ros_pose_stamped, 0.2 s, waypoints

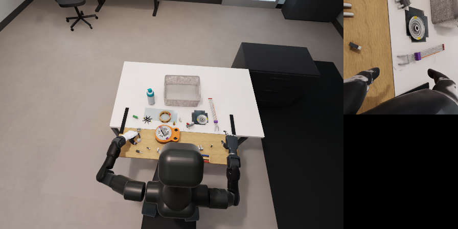R 427 -322 175, 61 33 -72, 77 -6 63, 66, tips -17 81 170, -16 165 177, -33 104 137, -39 104 115, -53 104 115. L 407 324 15, -27 -57 -77, 94 -34 -8, 44, tips 42 101 150, 42 170 146, 50 116 106, 63 116 91, 86 113 82. Camera -88 29 1286, 52 3 -86, 8 -100 2
right_pose: {position: {x: 0.4270, y: -0.3224, z: 0.1750}, orientation: {x: 0.637, y: 0.675, z: 0.354, w: 0.119}}
right_gripper: {position: 0.0660}
right_thumb: {thumb_x: -0.0173, thumb_y: 0.0809, thumb_z: 0.1697}
right_index: {index_x: -0.0161, index_y: 0.1650, index_z: 0.1767}
right_middle: {middle_x: -0.0334, middle_y: 0.1044, middle_z: 0.1367}
right_ring: {ring_x: -0.0389, ring_y: 0.1042, ring_z: 0.1153}
right_little: {little_x: -0.0535, little_y: 0.1039, little_z: 0.1147}
left_pose: {position: {x: 0.4075, y: 0.3242, z: 0.0146}, orientation: {x: 0.764, y: 0.551, z: -0.294, w: 0.163}}
left_gripper: {position: 0.0445}
left_thumb: {thumb_x: 0.0415, thumb_y: 0.1011, thumb_z: 0.1497}
left_index: {index_x: 0.0421, index_y: 0.1696, index_z: 0.1460}
left_middle: {middle_x: 0.0499, middle_y: 0.1163, middle_z: 0.1063}
left_ring: {ring_x: 0.0626, ring_y: 0.1157, ring_z: 0.0911}
left_little: {little_x: 0.0856, little_y: 0.1133, little_z: 0.0820}

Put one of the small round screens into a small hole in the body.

right_pose: {position: {x: 0.4272, y: -0.3222, z: 0.1749}, orientation: {x: 0.637, y: 0.674, z: 0.354, w: 0.119}}
left_pose: {position: {x: 0.4070, y: 0.3224, z: 0.0112}, orientation: {x: 0.765, y: 0.550, z: -0.293, w: 0.164}}
left_gripper: {position: 0.0429}
left_thumb: {thumb_x: 0.0415, thumb_y: 0.1010, thumb_z: 0.1497}
left_index: {index_x: 0.0421, index_y: 0.1699, index_z: 0.1459}
